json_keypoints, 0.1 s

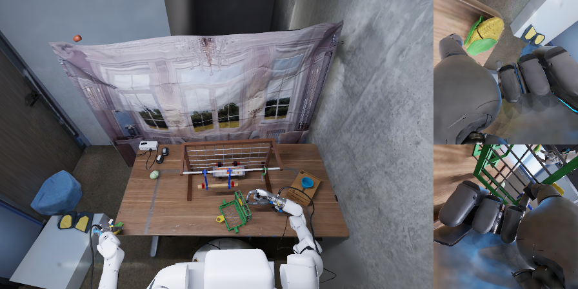R 446 -120 145, -36 88 -31, -92 -38 -2, 8, tips -44 -157 227, -45 -173 228, -17 -147 130, 6 -146 128, 25 -145 122. L 329 689 57, 0 -1 -100, 36 93 -1, 71, tips -89 126 219, -90 210 219, -37 148 124, -17 150 124, 3 154 118. Camera -89 39 1346, 63 2 -77, 0 -100 -3
{"right": {"points": [488.7, -225.8, 181.6, 458.9, -114.7, 144.8, 432.7, -125.5, 144.2], "thumb": [-44.2, -157.5, 226.9], "index": [-44.8, -173.2, 228.5], "middle": [-17.1, -147.4, 129.8], "ring": [6.1, -146.4, 127.9], "little": [24.9, -144.7, 121.9]}, "left": {"points": [329.9, 689.6, 177.4, 345.7, 731.3, 57.1, 312.9, 646.7, 57.7], "thumb": [-88.8, 126.2, 219.2], "index": [-89.7, 210.2, 218.7], "middle": [-36.6, 148.3, 124.4], "ring": [-17.0, 150.3, 123.7], "little": [2.9, 154.2, 117.8]}}

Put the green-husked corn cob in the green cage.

{"right": {"points": [488.7, -225.8, 181.7, 455.0, -116.3, 144.7, 436.5, -123.9, 144.3], "thumb": [-44.3, -157.4, 226.9], "index": [-44.8, -173.1, 228.5], "ring": [6.1, -146.4, 128.0]}, "left": {"points": [329.8, 689.9, 159.0, 346.6, 732.8, 38.8, 312.9, 645.9, 39.3], "thumb": [-88.7, 126.4, 219.2], "index": [-89.6, 210.0, 218.8], "ring": [-17.1, 150.4, 123.5]}}
